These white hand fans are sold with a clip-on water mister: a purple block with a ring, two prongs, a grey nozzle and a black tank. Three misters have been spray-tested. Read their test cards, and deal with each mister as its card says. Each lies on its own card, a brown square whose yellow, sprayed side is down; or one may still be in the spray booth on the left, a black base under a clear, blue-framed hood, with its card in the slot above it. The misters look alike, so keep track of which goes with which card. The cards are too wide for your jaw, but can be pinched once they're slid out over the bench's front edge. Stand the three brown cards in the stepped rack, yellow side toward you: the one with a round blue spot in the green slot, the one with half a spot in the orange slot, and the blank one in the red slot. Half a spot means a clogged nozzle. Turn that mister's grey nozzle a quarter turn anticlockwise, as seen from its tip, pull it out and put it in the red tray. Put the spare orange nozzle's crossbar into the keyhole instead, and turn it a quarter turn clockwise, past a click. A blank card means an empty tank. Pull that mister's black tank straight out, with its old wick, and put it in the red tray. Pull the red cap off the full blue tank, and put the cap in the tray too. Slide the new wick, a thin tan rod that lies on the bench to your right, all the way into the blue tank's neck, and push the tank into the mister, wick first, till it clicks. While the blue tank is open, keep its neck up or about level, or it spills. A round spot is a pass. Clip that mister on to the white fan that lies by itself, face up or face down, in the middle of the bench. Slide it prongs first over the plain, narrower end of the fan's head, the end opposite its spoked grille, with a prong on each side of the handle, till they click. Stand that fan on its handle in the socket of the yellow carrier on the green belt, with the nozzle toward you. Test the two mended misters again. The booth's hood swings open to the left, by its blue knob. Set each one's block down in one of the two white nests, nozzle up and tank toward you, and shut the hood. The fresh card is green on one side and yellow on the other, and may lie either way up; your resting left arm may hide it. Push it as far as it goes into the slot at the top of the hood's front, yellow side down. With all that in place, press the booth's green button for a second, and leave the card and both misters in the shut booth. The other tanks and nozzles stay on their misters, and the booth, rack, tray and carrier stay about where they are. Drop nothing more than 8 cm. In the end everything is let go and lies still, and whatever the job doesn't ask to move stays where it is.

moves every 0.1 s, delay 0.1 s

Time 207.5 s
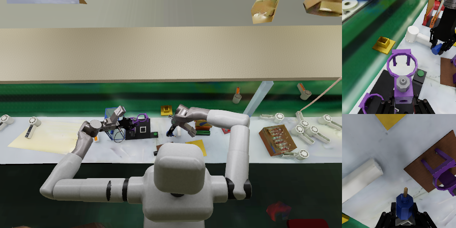C559 R494793386467594493455478413028e578699354 L441768394570558542551500414030e375716287

R520484499490516500490
R520485498490516500490
R516485496490515501490
R515485496489515502490e511481494
R514486497489515502490e509477494
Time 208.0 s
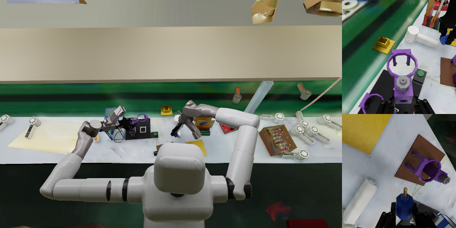C559 R502786383461591484434460436028e586695352 L441768394570558542551500414030e375716287

R517488499490516500490
R515488498490516500490
R513489497488514500490
R512490496487512500490
R512491497486512500490
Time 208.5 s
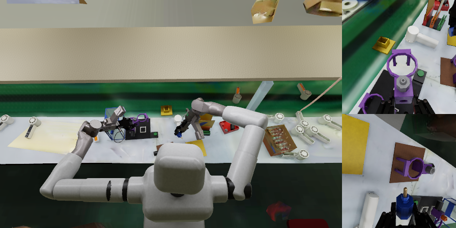C559 R509780379453585476421447470028e591687349 L441768394570558542551500414030e375716287

R511491497486512500490
R510492498486512500490
R510493498486512500490
R509494498486512500490
R507494497485511500490e504504499
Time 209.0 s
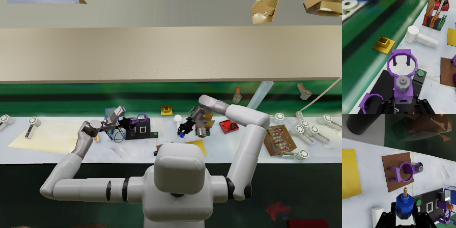C559 R513776377445576466419441501028e591685348 L441768394570558542551500414030e375717288

R506495497486510500490e505507499 L515498498497499494490
R504496497487510502490 L530496497495498489490
R504498497491507501490 L528497497495499490490
R505498497491507499490 L528497496495499490490
R503494497489509500490e505502498 L533495496494498488490
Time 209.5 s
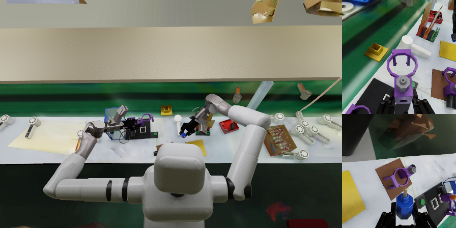C559 R515774375437566460423443528028e592686348 L450767393576551540552488416030e376721289

R505497498492507500490e510507497 L528497496495499490490
R503496498491508502490 L527497496495500490490
R501495497490508501490 L528497497495499489490
R504498497491506500490 L528497496495499490490
R502498498495503500490e512510496 L516499497497500495490
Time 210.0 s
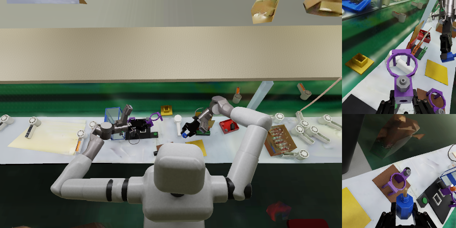C559 R516772374430558459429449549028e593686347 L465765391584540537550470419030e379728290

R502498499496503500490e516513495 L513499498498500495490
R498495499495505502490 L513498499497499495490
R499497499496504501490 L514499498497499495490
R500498499497503501490 L512498498498500496490
R501499499497502501490e513513495 L509499498498500496490
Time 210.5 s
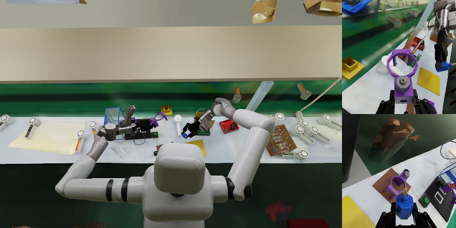C559 R517771373427554459433453557028e597690346 L472764390587534537548462421030e381733291

R501499499497502500490e515516494 L508499498498500497490
R498496501497503502490 L507500498498500497490
R498496500497502502490 L508500498498500497490e505509499
R499498500498502501490 L507500499499499497490e505510499
Re509510495 L504499500
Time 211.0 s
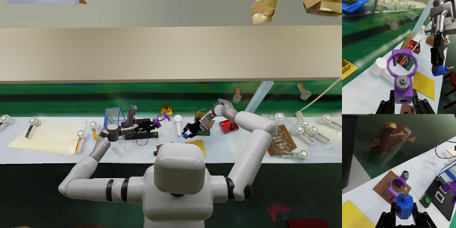C559 R518771372425552458435456562028e601694344 L476763390588530536546457423030e382736292

Re508510496
R498498500
hold
R499498501
R499498501
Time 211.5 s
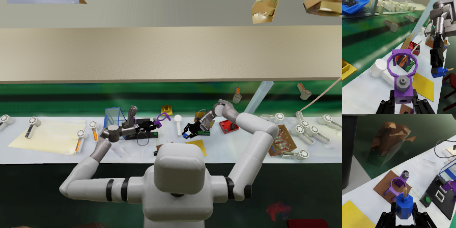C559 R518771372425551459435456562028e604696343 L476763389588530536546457423030e383738291

R499498501
R499498501
R499498501
R498498501
R499499501
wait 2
R500498499494504500490 L515497499497499495490
R501496497489509500490 L530495497494499489490
R503500496491507500490e514512491 L529497495495500490490
R503499496491507500490e515514490 L528499495494499490490
R501497497488510502490 L533497496493499488490
R502498496490507501490 L529498495495500490490
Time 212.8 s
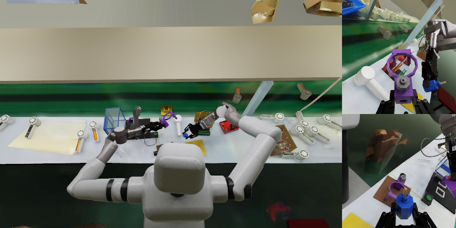C559 R518769372419544461445467577028e608699340 L489761388591518537540442429030e388745292

R502500496490507500490 L528497495495499490490
R501499495488509500490 L532497496494498488490
R502501495491507500490 L529498494495500490490
R501500496490506502490 L529498495494500490490
R500499496487507503490e507512493 L532497497493498488490e528524497
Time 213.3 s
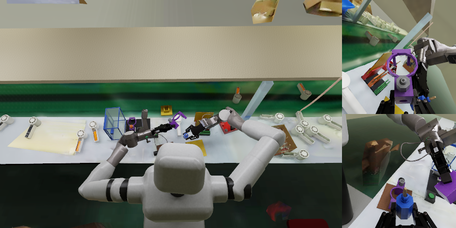C559 R518768370413535466457481588028e611701336 L503759386593504537529429436030e398755292

R502502496489505502490e507511493 L528498496495499490490e526521496
R500500496489505503490 L528498496495499489490
R499500496487506504490 L532498497493498488490
R500501496489504503490 L529500495494499490490
R500501496488504504490 L513501497498500496490
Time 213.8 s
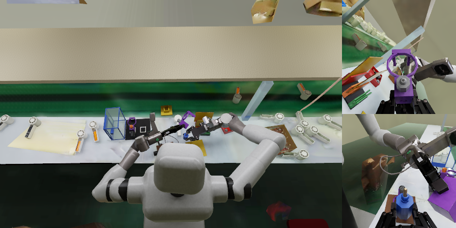C559 R518768368408523469467498595028e613706334 L518756384591490541516418445030e410764291

R499500497485506505490 L503502499
R499502494482507505490 L501502499
R498502494482507505490 L501502499
R497502494483506505490 L501502499
R497502494483506505490
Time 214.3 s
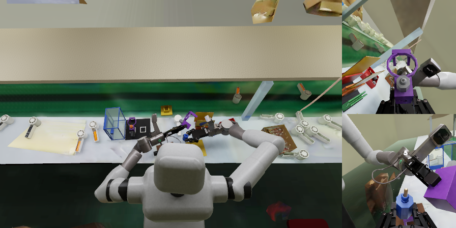C559 R517767367403503477478525594028e614712332 L520756384591489541514417446030e412766290

R497503494482506506490
R496503494482507506490
R496503493482507505490
R496503494482506505490
R496503495483506506490
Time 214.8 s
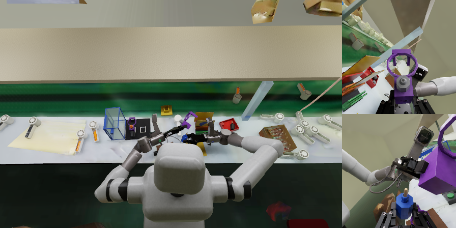C559 R515768365401488489485550586028e616717330 L521756384591489541514417446030e412766290

R496503494483507506490e505515488
R496503493482507505490e506514486
R496502495482507506490
R496502495482506506490
R495503494482506505490
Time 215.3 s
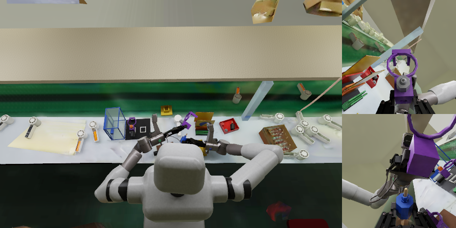C559 R513769363403476507487572568028e617723325 L521757384591489541514417446030e412766290

R494498501487505504490
R492493507490504503490
R493491511495502502490
R494492509e500503498
R495493510e500503498
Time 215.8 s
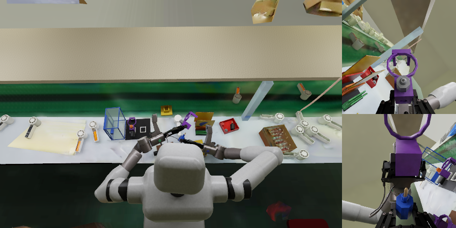C559 R510767366406473519487583554028e617725324 L521757384591489541514417446030e412766290

R498495508
R498496506
R498496506
R497495506
R497495506
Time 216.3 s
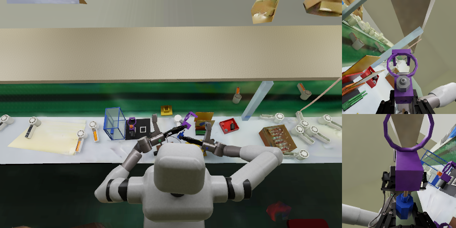C559 R509764369406473519487583554028e617725324 L521757384591489541514417446030e412766290

R498496505
R499498503
hold
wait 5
R501498503500502501490
R502496506500503502490
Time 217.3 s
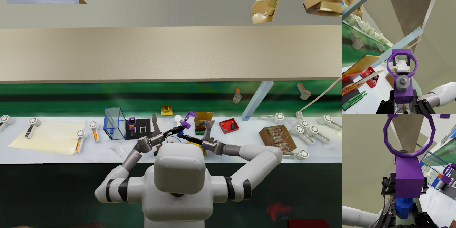C559 R509763371406472519487583555028e617725324 L521757384591489541514417446030e412766290

R504496506
R505497506
R506497506
R505497505
R505497505
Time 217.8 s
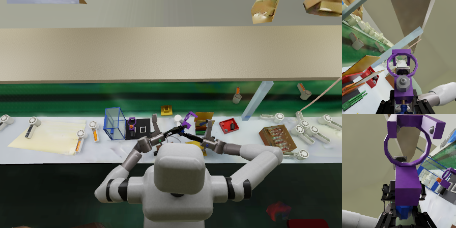C559 R510762374407471521487583555028e617724324 L521757384591489541514417446030e412766290

R504497503
R504498503
R504497504e503503494
R503498503e503503494
R503499502
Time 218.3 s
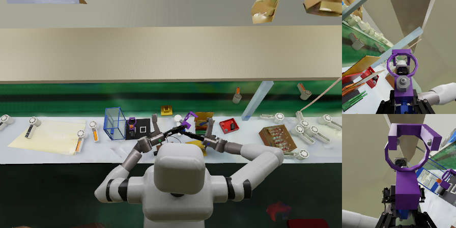C559 R512761375406471520487583555028e618724323 L521756384591489541514417446030e412766290

hold
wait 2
R503499502
R504498504
R504498504
R504497505
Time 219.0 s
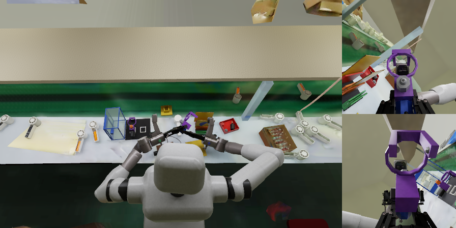C559 R513760376407471521487583555028e618724322 L521757384591489541514417446030e412766290

R504497505
R504497506
R504497506
R504497506
R504498506
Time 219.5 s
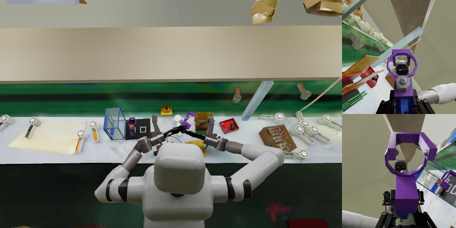C559 R513760377406471520486583554028e618724323 L521756384591489541514417446030e412766290

R504498505
R504498506
R504498506
R504498506
R504498506
R504498506
R504498506
R504498506
R504498506
R504498506
R502499503
R500500501
R500500501
R500500501500501500515
R500500501500501500515
R500500501500500500512
hold
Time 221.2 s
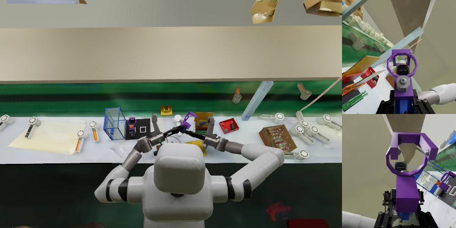C559 R513760377407471521487583555040e619724322 L520757384591489541514417446030e412766290

hold
hold
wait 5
R508504495 L499506503500497507490
R515509490 L497512505501494515490
R521514487 L496512505502493518490
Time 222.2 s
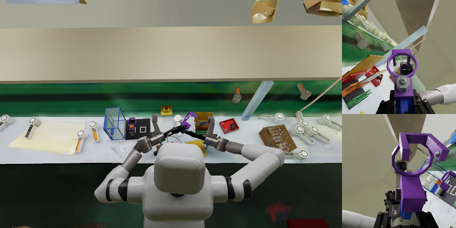C559 R515761376407471520486582555042e619724322 L521759384590495543522419446030e412766290

R521514485 L493513508502492519490
R514508489 L488515510502491519490
R505506496 L491509506502493517490
R501503498 L486509505503492516490
R501503498e503504493 L482508505503492516490
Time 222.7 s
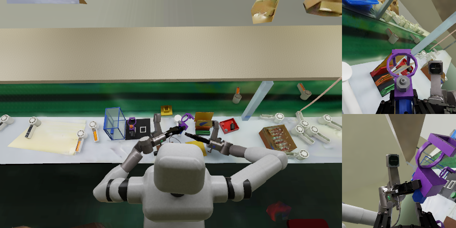C559 R521764372407470521486582555042e621724319 L515768388578525557558436450030e410765291

R501503498e503505492 L477512504502490516490
R502504499 L473511505503489515490
R502504498 L470512503502489513490
R501504498 L468512502502489513490e499500487
R501503499 L477508501501493509490e501501489
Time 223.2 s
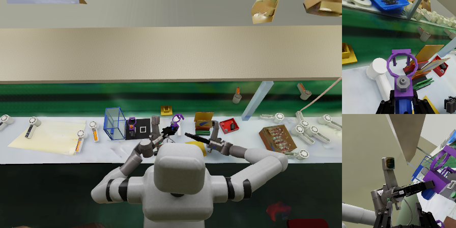C559 R521764372407470521486582555042e621726317 L502775391558540571580455460030e408764288

R501503499 L477506500501493507490
R501503499 L468508501502490510490
R501503499 L471508500502492509490
R501503499 L472507498501492508490
R501503499e502504494 L467509497501490508490
